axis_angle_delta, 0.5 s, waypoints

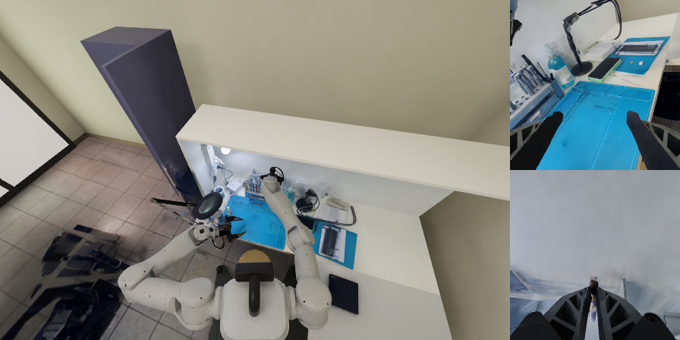R 750 -115 218, 81 -14 -57, -18 -98 0, 6. L 394 75 188, 35 -85 -40, -93 -25 -28, 71. Camera -72 -26 1251, 64 3 -77, 0 -100 -3

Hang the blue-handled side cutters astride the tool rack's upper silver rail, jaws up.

right position: 0.7 -0.2 -4.2; rotation: 0.12 0.58 0.80 0.6; gripper: 0.0
left position: 0.0 0.0 0.0; rotation: 0.13 -0.24 0.96 0.1; gripper: 7.2
